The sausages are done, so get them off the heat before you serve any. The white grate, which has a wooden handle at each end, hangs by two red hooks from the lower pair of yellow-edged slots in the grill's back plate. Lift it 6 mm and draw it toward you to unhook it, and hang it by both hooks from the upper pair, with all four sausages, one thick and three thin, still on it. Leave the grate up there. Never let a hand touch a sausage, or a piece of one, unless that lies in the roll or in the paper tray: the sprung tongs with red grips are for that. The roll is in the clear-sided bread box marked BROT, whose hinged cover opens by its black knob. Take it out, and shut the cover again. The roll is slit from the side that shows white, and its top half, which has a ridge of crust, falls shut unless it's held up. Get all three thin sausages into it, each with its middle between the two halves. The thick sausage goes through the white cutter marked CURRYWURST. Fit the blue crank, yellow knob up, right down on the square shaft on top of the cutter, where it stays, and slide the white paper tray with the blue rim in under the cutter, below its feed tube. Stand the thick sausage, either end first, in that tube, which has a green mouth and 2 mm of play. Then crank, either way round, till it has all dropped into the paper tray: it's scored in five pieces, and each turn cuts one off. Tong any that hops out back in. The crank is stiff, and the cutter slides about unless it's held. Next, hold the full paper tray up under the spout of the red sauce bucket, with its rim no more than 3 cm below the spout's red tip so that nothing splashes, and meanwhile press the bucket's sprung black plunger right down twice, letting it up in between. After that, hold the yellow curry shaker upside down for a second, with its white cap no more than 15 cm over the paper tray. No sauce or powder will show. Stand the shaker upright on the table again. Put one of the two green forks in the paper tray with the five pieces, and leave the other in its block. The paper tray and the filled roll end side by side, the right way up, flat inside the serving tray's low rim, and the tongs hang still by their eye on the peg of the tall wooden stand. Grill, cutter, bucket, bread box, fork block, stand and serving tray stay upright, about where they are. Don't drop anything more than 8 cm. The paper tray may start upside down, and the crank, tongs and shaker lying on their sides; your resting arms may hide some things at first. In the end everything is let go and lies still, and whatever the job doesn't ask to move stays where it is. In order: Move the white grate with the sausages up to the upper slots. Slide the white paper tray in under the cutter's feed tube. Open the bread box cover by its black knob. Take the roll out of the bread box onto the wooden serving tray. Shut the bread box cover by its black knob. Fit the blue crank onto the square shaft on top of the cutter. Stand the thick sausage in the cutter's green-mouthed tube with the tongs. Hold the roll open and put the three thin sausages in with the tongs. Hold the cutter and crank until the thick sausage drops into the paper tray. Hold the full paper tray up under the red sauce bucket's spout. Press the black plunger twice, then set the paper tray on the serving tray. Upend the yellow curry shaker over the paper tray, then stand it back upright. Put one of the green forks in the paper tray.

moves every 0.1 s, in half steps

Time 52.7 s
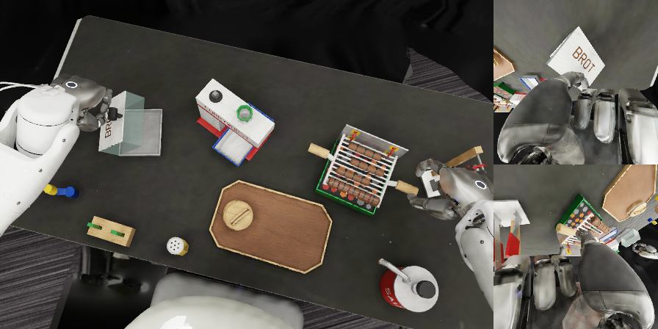C574 R594708296469594515457500410042e610632192 L425709338499600500500500600000e386657240

L525502500
L529502501
L529502501
L520502499e502496508
L520504499e502496508
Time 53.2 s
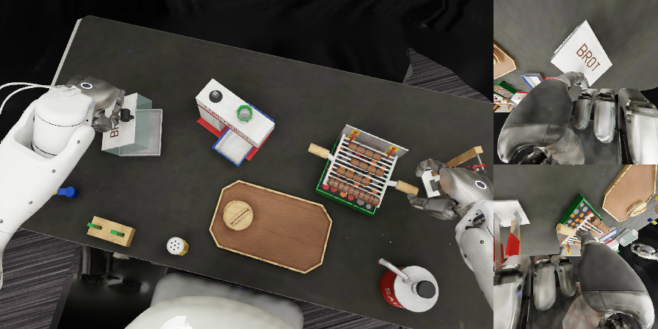C574 R594708296469594515457500410042e610632192 L431710338500600500500500600000e388659242

L523504501
L527506500
L525506500
L516504500
L515506501
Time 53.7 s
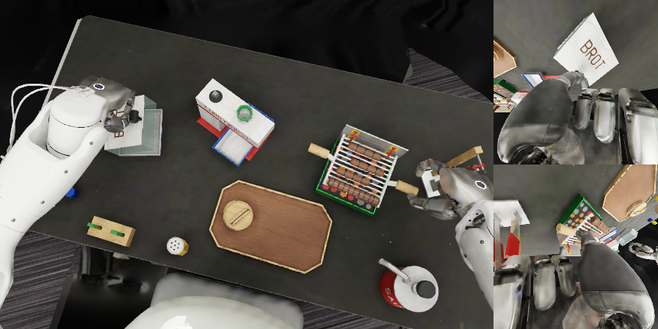C574 R594708296469594515457500410042e610632192 L437711338500600500500500600000e391661244

L518508500
L518508500
L515508501e502496508
L512506499e501494506
L508502500
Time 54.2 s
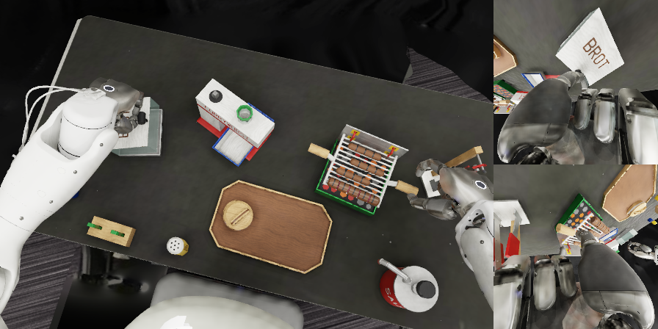C574 R594708296469594515457500410042e610632192 L441713338500600500500500600000e393662245

L510504500
L511504502
L511502502
L508502500
L508502500
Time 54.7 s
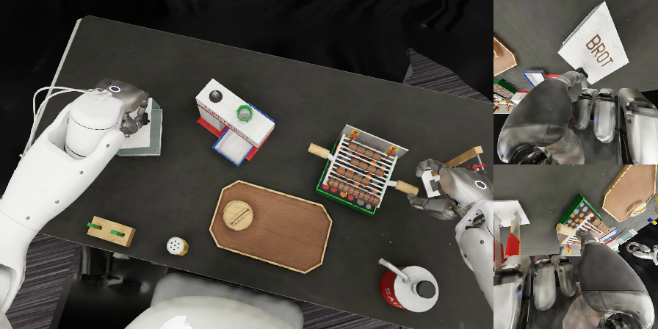C574 R594708296469594515457500410042e610632192 L444714338500600500500500600000e394663246

L508502500
L508502500
L506504501
L506504501
L508502500
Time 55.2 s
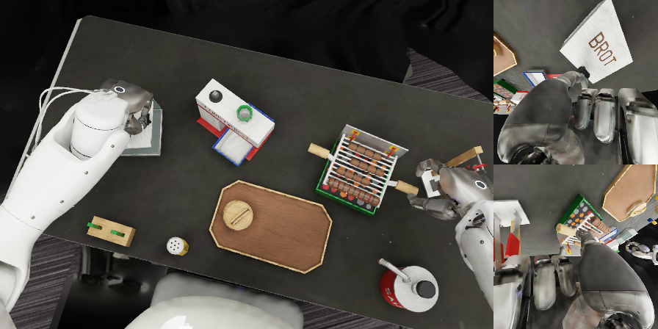C574 R594708296469594515457500410042e610632192 L446715338500600500500500600000e396664246

L508502500
L508502500
L508502500
L506502501
hold
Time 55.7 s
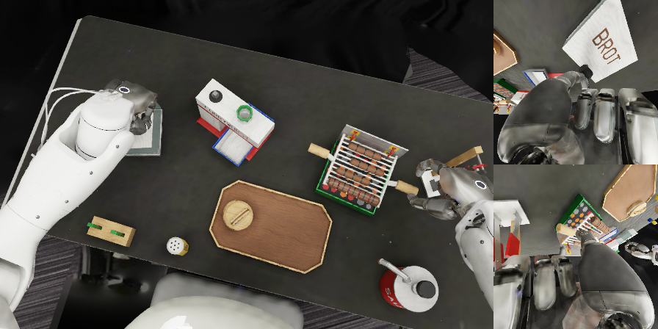C574 R594708296469594515457500410042e610632192 L448715338500600500500500600000e397665247

hold
hold
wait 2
L500504500
L500508500
L502508500
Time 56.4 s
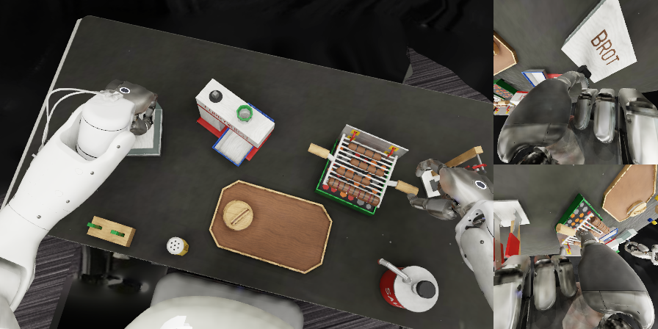C574 R594708296469594515457500410042e610632192 L448716338499600500500500600000e397665247

L502506500
L500506500
L500506500
L502504500
L502504500
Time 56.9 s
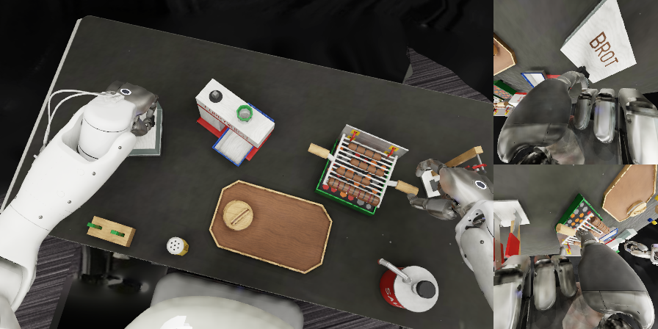C574 R594708296469594515457500410042e610632192 L448717338499600500500500600000e397666247

L500506500
L500506500
L502506500
L501502498500500498540
L500500500500500500540
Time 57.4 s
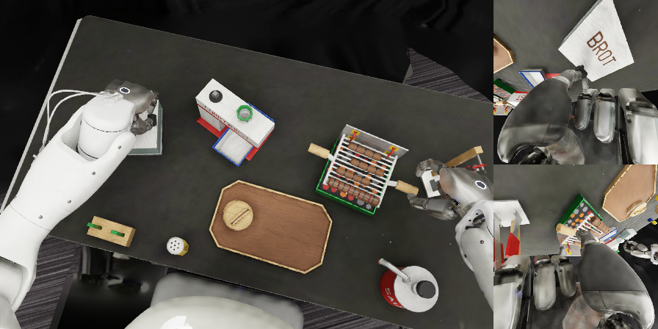C574 R594708296469594515457500410042e610632192 L447716340500600502499498600022e397666247

L500500500500500500540
L506514490496502499525
L506508490496502499514
L508518484493502498505
L506510490
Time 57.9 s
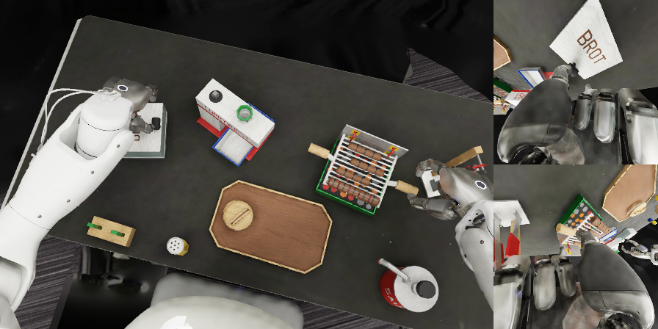C574 R594708296469594515457500410042e610632192 L447715341499600504498496600056e397665246

L506510490
L506510490
L481476472497502503460
L458442453496504507460
L443424460500502510518
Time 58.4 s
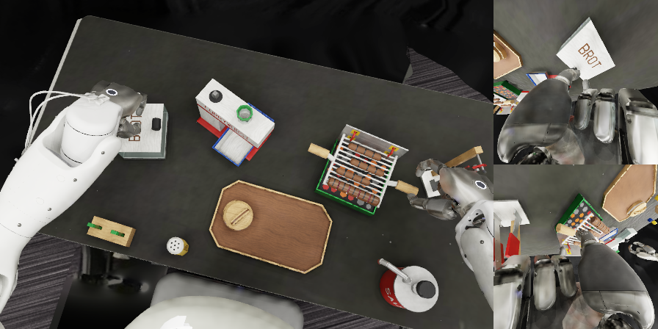C574 R594708296469594515457500410042e610632192 L442708334496600501501499600024e390660243

L445424458500502508533
L443424458498502509514
L443426458498502511500
L445424458500502510500
L446424455500502510500e450380465
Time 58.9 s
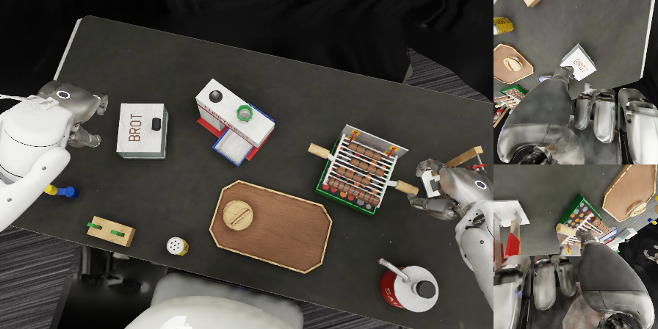C574 R594708296469594515457500410042e610632192 L426686322488599501502499600045e377644233

L446426455498502511500e463410457
L447428457498502511500
L469466473
L494498493e498498492
Le498488500
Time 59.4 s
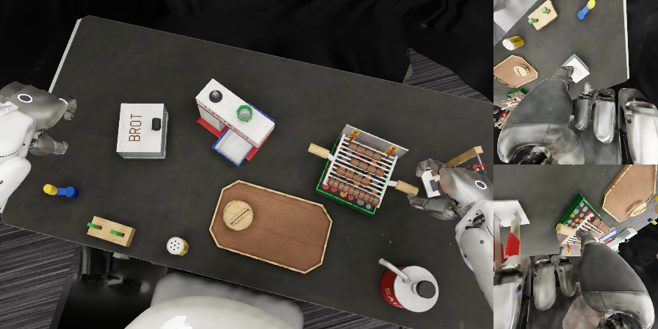C574 R594708296469594515457500410042e610632192 L418675315483599501503500600045e372637226

hold
hold
hold
Le500498500
L504502501e500498502
L507504502500502500500e501500506
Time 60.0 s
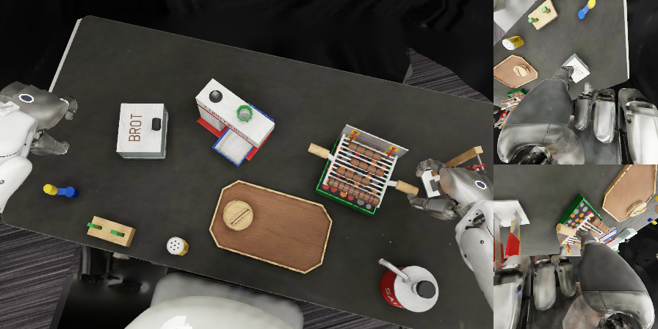C574 R594708296469594515457500410042e610632192 L419675316483599501503500600045e372636226

L509502504500504502500e502500508
L512502505e502498510
L514504505500504502500e503496512
L514504507501506504500e503494512
L516504508503506503500e503494514
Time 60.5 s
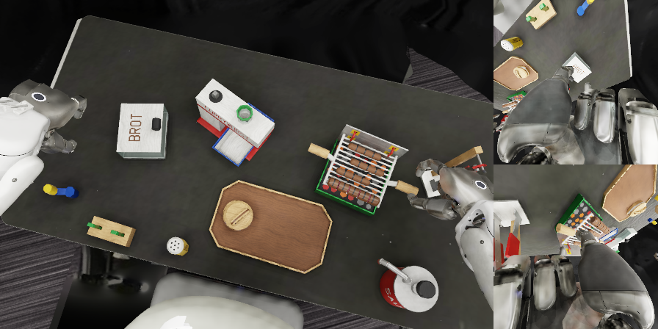C574 R594708296469594515457500410042e610632192 L422677317481598502507500600045e373635229

L517504510503506503500e503492514
L514506509501508506500e504490516
L514506509501508506500e504490516
L513506511503506505500e504488516
L511504512504506507500e504486516
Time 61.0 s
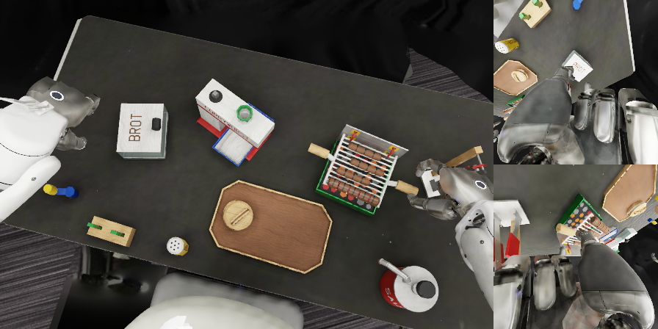C574 R594708296469594515457500410042e610632192 L426679319476597505514498599045e374632233

L507504511504506509500e504484516
L503502512504506509500e503482512
L498502511504506509500e503482512
L493500512505504511500e502480508
L488502511505504511500e502478508
